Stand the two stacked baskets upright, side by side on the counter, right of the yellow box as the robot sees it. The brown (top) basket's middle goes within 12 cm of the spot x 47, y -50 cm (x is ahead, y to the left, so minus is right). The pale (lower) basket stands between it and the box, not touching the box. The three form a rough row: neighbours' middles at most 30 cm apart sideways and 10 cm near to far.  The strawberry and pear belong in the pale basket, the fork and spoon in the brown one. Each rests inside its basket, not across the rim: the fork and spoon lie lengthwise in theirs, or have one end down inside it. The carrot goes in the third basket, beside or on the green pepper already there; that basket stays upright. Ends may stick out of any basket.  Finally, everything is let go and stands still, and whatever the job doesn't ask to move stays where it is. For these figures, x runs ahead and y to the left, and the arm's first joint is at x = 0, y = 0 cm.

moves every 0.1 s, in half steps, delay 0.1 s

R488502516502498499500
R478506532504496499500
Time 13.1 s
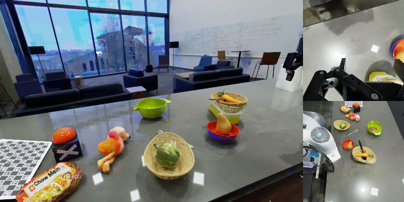C521 R640542390485598486401484497086e651464281

R456512563508490498491
R437516590511484497491
R417518621517476495484
R405520641521468494491
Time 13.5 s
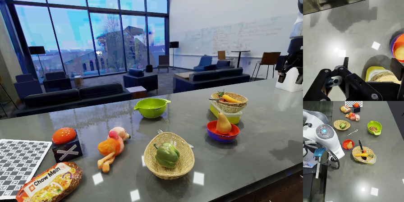C521 R633544400488599493401487490074e649462287

R399520651523464493485
R399522656525462493492
R406520647523464493485
R414518639519468494491
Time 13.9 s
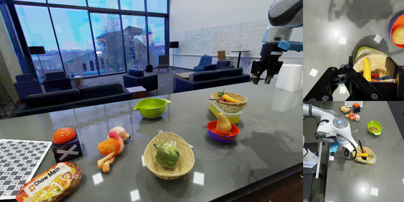C521 R618548421493600505404494472059e645460301

R429514619515474495490
R442510605511480497500
R456506582508484498495
R467502564506488498500
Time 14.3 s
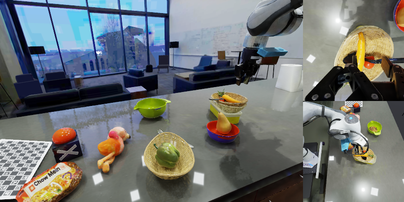C521 R609551435494599512407499462048e640460312

R477498542502492499500
R485494527
R491492519
R493492512
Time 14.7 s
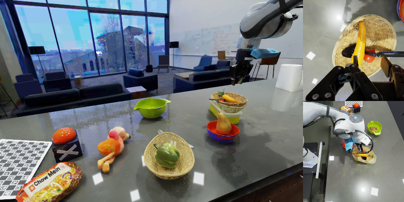C521 R607551439495599513408500461047e638461317

R493494511
R495494510
R494496508
R494496508
R494496508
R494496508
R494496508
R494496508
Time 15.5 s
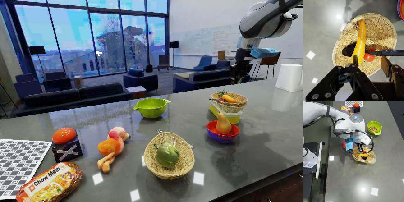C521 R607551440495599513408501460047e638461317

R493496506
R496498501
hold
R497498497
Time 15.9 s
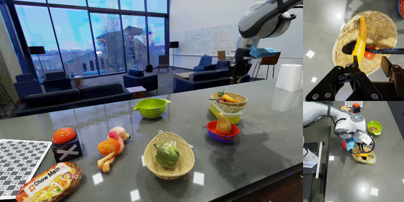C521 R606551441495599514409501459047e637461318

R497498497
R497498497
R497500497
R497500497
R499500496
R499498496
R499498496
R499498496
R499498496
R501514496493502498500
R503530497491506497500
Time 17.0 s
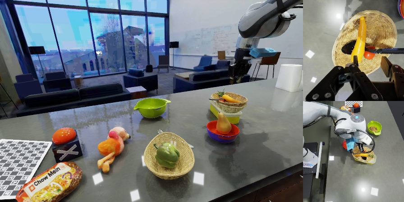C521 R606551440494599513409500459047e637462319

R506556500481512493500
R509576503474520489500
R509584508479520492500
R508584512488516493500
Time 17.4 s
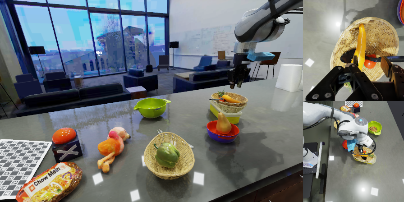C521 R607560439498600503407499462047e635463324

R507580510493512496500
R507572510499510498500
R505568511502510499500
R506566507504508499500
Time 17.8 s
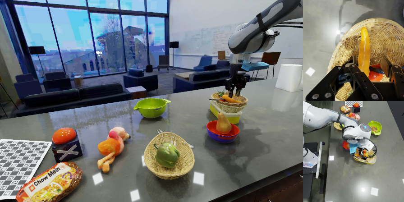C521 R607572440500600498407499464047e632465331

R507556502504508501500
R506546500504508501500
R506528498504508501500
R506514498504506501500
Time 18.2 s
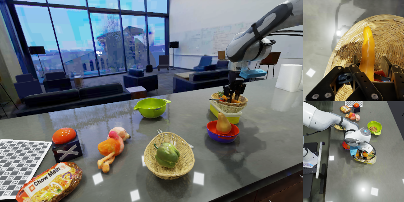C521 R607579441500600498406500465047e630467334

R506506498504506501460
R506502498506506500460
R506502498506506500460
R506502498504506501467
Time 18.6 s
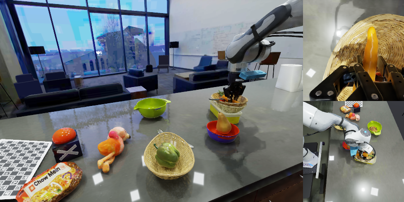C521 R607580441500600498406500465026e630467335

R507504496504506501474
R507504496504506501475
R507504496504506501475
R507504496504506501475
R507504496504506501490
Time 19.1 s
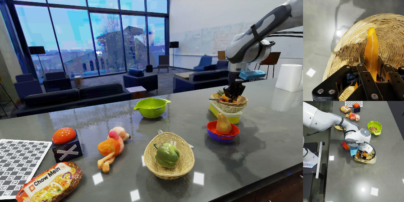C521 R607580441500600498406500465025e630467335

R507502494504506501490
R504500493
R503500491
R503500491
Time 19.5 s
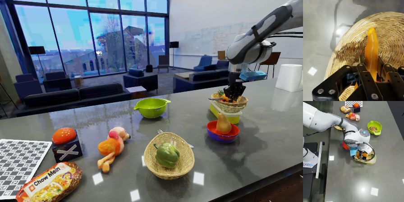C521 R607580442500600500406500467025e630467334

R504500493
R504500493
R504500493
R504500493
R504498493
R502498493
R502500493
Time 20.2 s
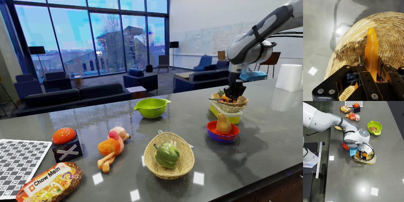C521 R607580441500600500406500467025e631466334

R501500496
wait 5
R501482498
R501464498
R499426498
R499394496
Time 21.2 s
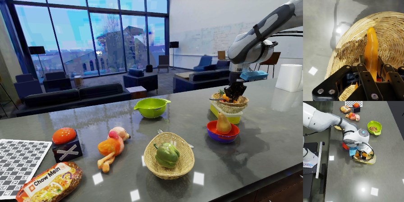C521 R607578441499600501405500468025e632465332

R488374487
R477370480
R452396458499492496490
R430424442498486494490
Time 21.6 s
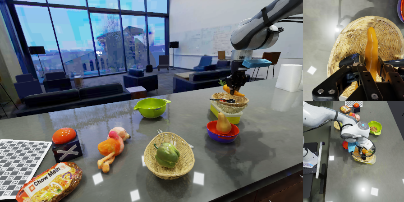C521 R604561437497600501405498467025e634463325

R407458419500480494490
R392484403500476494490
R387498390501472496490
R389502387503470497490
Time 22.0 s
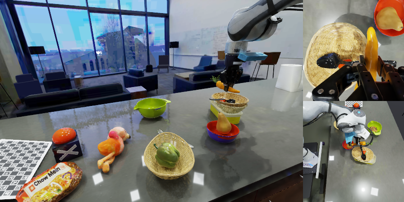C521 R587557424497600500410497457025e635461317

R389500389506466498490
R386498392506466500490
R385498395506464500490
R381498396507464502490
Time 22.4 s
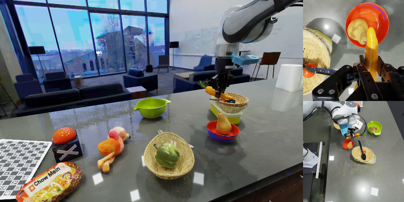C521 R569558407497600501419498442025e635460310

R379500396507462504490
R377500397506462505490
R375500396504462505490
R373500396504462505490
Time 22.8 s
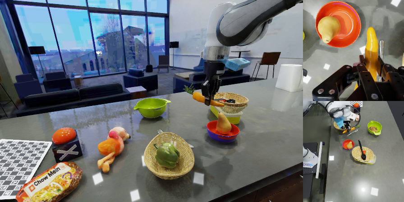C521 R550559390497600503432500427024e634460306

R371500397504462507490
R367500398502462506490
R365504399502464506490
R362504402500464506490
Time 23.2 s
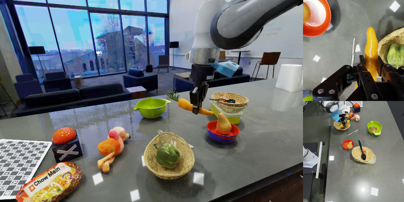C521 R533560372494600505447501415024e632460305

R357504405499466504490
R353502406499470504490
R360502417499474502490
R369502425501478502490
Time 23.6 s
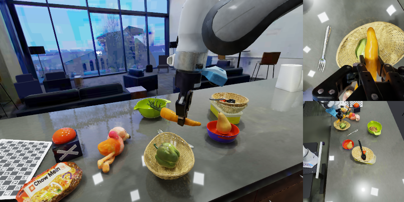C521 R515561355491600503461500408024e626461307

R387502444501482502490
R399500455502486501490
R419500472502490499490
R434498482502494499490
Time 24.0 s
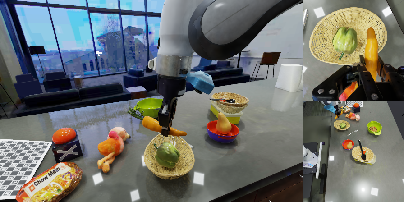C521 R503562345490599503468499405024e620463310

R450496494
R463496503
R473494506
R477494507
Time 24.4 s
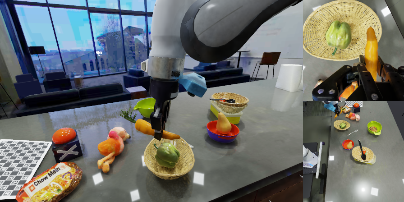C521 R500562344489599502469499405024e618463311

R479494506
R479494506
R479494506
R480494504
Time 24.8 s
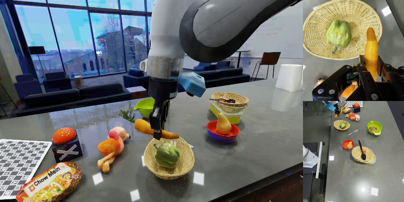C521 R499562344489599503469499405024e617464312

R488498502
R496498501
hold
R504498501
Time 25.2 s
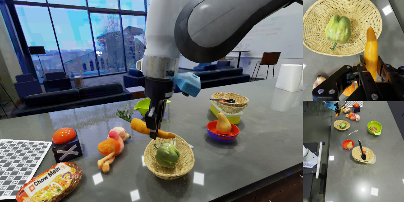C521 R497562344489599503470500405024e615464313

R504498501
R504498501
R504498501
R504498501
R506498500
R504498501
hold
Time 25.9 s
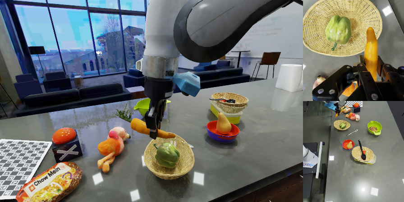C521 R497562344490599503470500405024e615464313

hold
hold
hold
R507516502501500504490
R513532502502502506490
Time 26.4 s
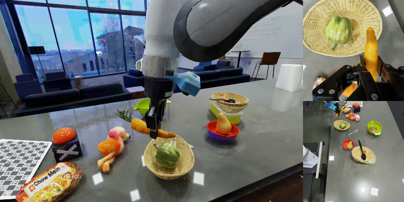C521 R497562344490599503470500405024e615464313

R522564504507504517490
R531590505510506526490
R539602503511508528490
R547598503510508526490
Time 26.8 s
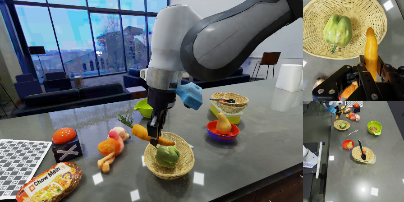C521 R497573345482598505468499405024e615464313

R543582504508506519490
R537570504508504512490
R525564505507502508490
R514564504504502507490
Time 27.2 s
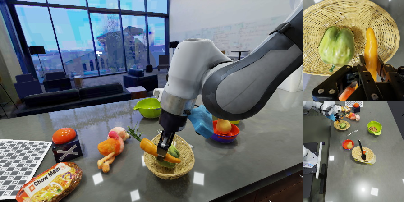C521 R502585345477597509466500406024e614465314

R509558503502502506490
R505548503
R505530503
R504514501
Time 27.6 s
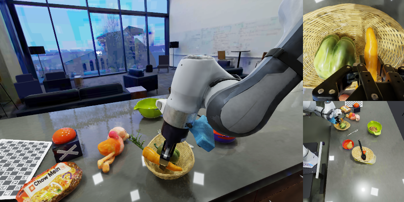C521 R503593346477597509465500406024e611466316

R504504501502500506515
R504500501502500506515
R504500501502500506515
R504500501502500506508
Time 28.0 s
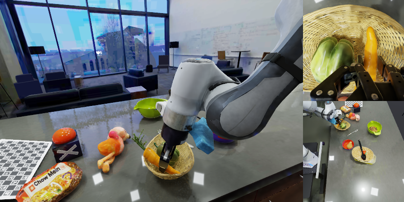C521 R502594346476597509465500406039e610467317

R504500501
R506500500
R506500500
R508500500
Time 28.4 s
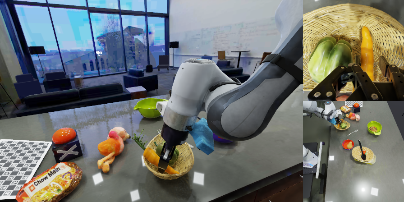C521 R502594346475596509465500406039e610467317

R508498500
R507498502
R507498502
R507498502
R506498500
R506498500
R506498500
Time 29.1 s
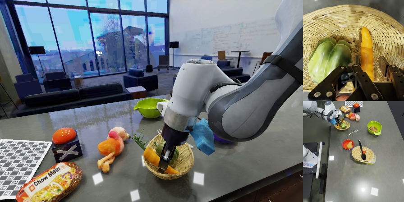C521 R502594346474596509465500406039e610467317

R506496500
R506496500
R506496500
R506496500
R506496500
R506496500
R506496500
R504496501
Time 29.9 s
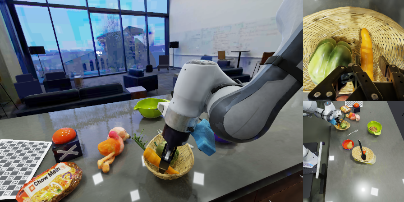C521 R503594345474596509465500406039e611467317

R502496501
hold
hold
hold
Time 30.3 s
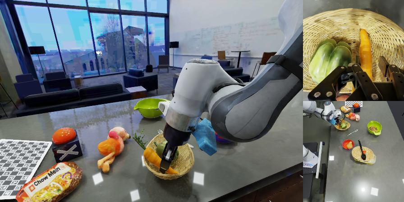C521 R503594345474596510465500406039e612466316

hold
R504482501
R510464497
R521428494
R532400488
R557374493
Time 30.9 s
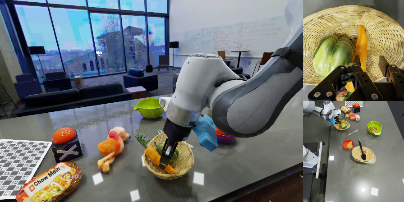C521 R504587346473596510464500407039e617464312

R577360500
R607374522496514495500
R627394541496530495500
R642430564494548493500
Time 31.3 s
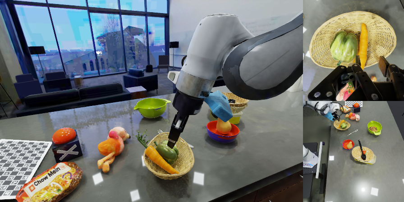C521 R514567349474596512458500409039e631461301

R650456576490562495500
R650474582488574495500
R648480583486580496500
R646480582486584496500
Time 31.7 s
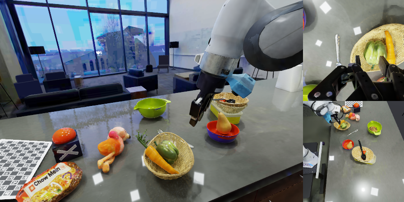C521 R537561364481597517430499428039e643461292

R644480582488588495500
R642478583488588495500
R643478587489588493500
R642478589489584493500
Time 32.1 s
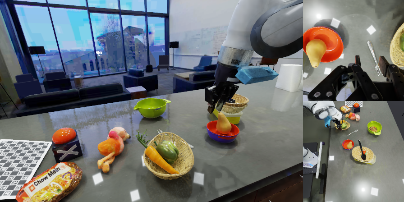C521 R558558378490598518406497466039e646462285

R642478589489580493500
R638476590489572493500
R635472593489564493500
R631470596497556503500
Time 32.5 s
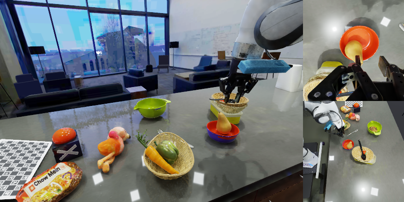C521 R581555392498599517400498505039e645463282

R628472599504552513500
R626474598514556525500
R621474597523562535500
R609480584526562538500
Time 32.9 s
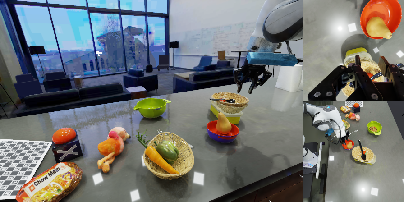C521 R602551408494597524406486532039e645463282

R599484571524558539500
R580488557520548532500
R567488551514538527500
R547492538510526520500
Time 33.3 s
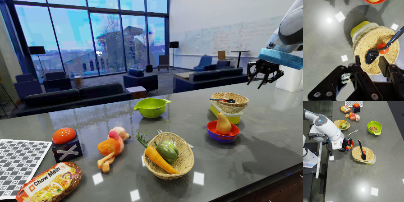C521 R617548418486591538422466552039e646464280

R533494532507518515500
R515498521503510510500
R504500513500506506500
R499502511
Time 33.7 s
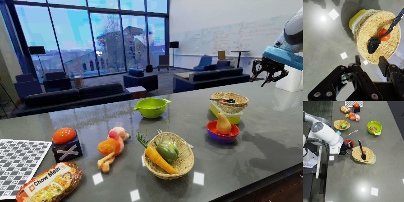C521 R621547421485589542427461556039e646464280

R497502509
R497502509
R497502509
R497502509
R497502509
R498502509
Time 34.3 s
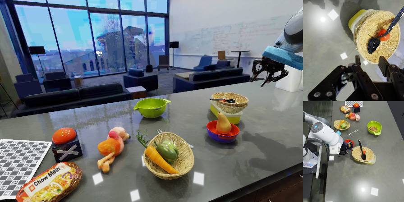C521 R621547421484589542428460557039e646464280

R498502509
R498500509
R498500509
R498498509
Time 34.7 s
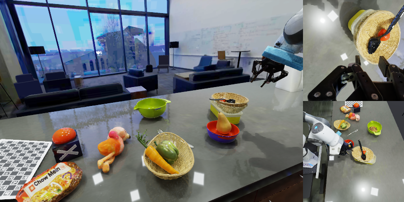C521 R621548421484589542429460557039e646463280

R498498507
R498498507
R498498507
R498498507
R498498507
R498498507
R500498506
R501498504
hold
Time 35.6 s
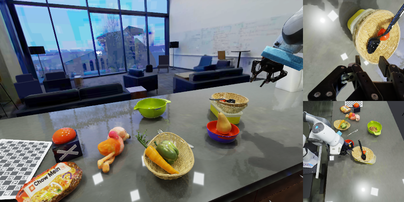C521 R621548422484589542429460557039e646463281

hold
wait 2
R499514498497498505500
R499530496495500510500
R496558495488500522500
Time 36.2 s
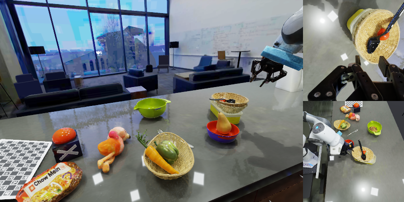C521 R621548422482589541430459558039e646463283

R496580493483500532500
R491588497484500530500
R486588502489498520500
R476582509495498510500
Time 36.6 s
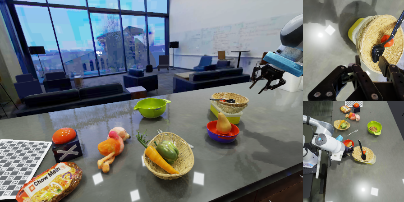C521 R621559422470589534437454563039e648461290

R469578514
R469574516
R474570516
R481556514
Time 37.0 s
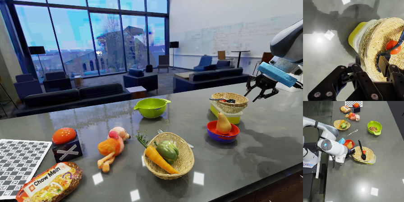C521 R617570425468589533438454563039e647460300

R485544513
R490524509
R493510506
R495502504502498501461
